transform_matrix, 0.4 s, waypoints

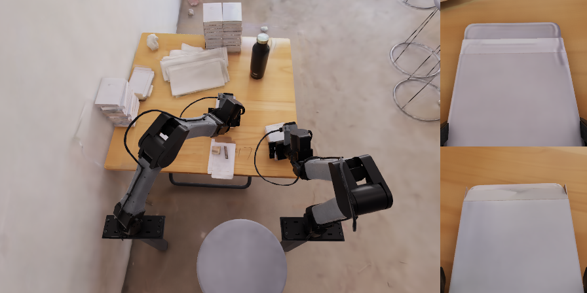R 330 -233 38, 75 17 -64, 22 -97 0, 98. L 478 -7 20, 75 -4 -66, -7 -100 -2, 86. Camera -177 -8 956, 47 2 -88, 1 -100 -1
right matrix: 0.624 0.224 0.749 0.330 0.141 -0.975 0.174 -0.233 0.769 -0.003 -0.639 0.038; gripper: 0.098
left matrix: 0.654 -0.073 0.753 0.478 -0.060 -0.997 -0.045 -0.007 0.755 -0.016 -0.656 0.020; gripper: 0.086

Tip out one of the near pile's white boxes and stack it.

right gripper: 0.093
left matrix: 0.643 -0.072 0.762 0.479 -0.047 -0.997 -0.055 -0.008 0.764 0.000 -0.645 0.031; gripper: 0.098
